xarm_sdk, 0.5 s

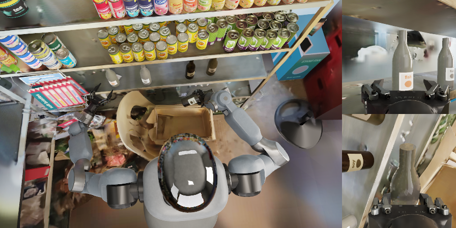R 471 -137 -249, 42 29 -86, -78 -37 -51, 57. L 586 379 -234, 82 -57 7, -58 -82 0, 87. Camera -9 31 951, 31 -1 -95, -9 -100 -2
right.set_servo_cartesian([470.9, -137.3, -248.9, -149.2, 4.0, -62.2])
right.set_gripper_position(471)
left.set_servo_cartesian([585.9, 379.2, -233.8, 0.3, -86.2, 144.5])
left.set_gripper_position(713)

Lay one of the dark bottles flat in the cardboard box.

right.set_servo_cartesian([441.7, -82.0, -261.3, -148.5, 16.6, -68.2])
right.set_gripper_position(128)
left.set_servo_cartesian([585.9, 379.2, -233.7, 1.6, -86.2, 143.2])
left.set_gripper_position(706)
